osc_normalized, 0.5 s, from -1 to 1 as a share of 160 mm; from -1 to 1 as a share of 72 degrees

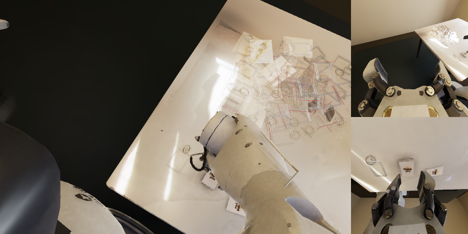R 371 -138 54, 0 -1 -100, -2 -100 1, 44. L 354 458 309, 90 -34 -28, -35 -94 2, 126. Camera 115 -188 962, 33 23 -92, 57 -82 0

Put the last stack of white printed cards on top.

[-0.008, 0.001, -0.004, 0.008, 0.004, -0.632, 0.29, 0.000, 0.000, 0.000, 0.000, 0.000, 0.000, -1.00]
